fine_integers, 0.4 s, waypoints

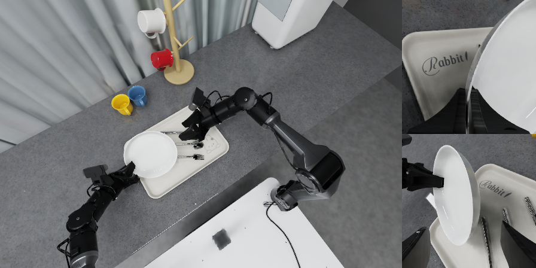R 376 -88 192, 30 80 -52, 66 -57 -49, 62. L 401 133 105, 51 -65 -56, -46 -76 46, 5. Camera 155 -4 760, 29 -20 -93, -56 -83 0
37564,-8842,19160,-21252,-6491,-7550,6222,40112,13263,10501,22959,-3667,8991,507

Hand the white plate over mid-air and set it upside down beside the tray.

37512,-8564,19160,-20906,-6236,-7183,6342,39375,11828,13701,22020,-3734,9241,0
